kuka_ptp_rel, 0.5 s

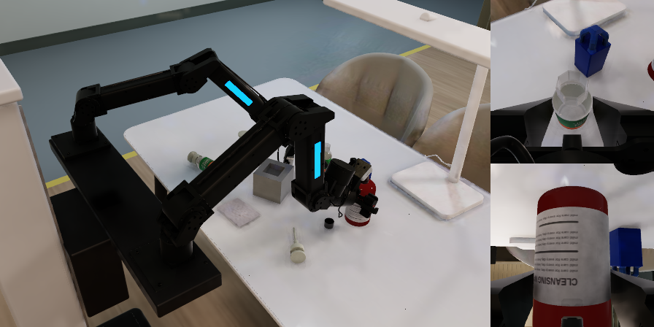R joints 1 151 71 56 -1 -3, 563 -237 75, 89 5 -45, -5 100 -1, 63. L joints -21 168 123 7 16 -168, 608 -34 65, 58 -51 -63, -66 -75 0, 44. Camera -269 -857 871, 47 67 -57, 82 -58 0

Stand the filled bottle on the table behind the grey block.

R: PTP_REL {A1 -0.16, A2 -0.05, A3 0.01, A4 -0.09, A5 -0.15, A6 -0.07}
R: GRIP(49.9)
L: PTP_REL {A1 -0.01, A2 2.92, A3 2.19, A4 0.95, A5 -0.18, A6 -0.29}
L: GRIP(30.5)
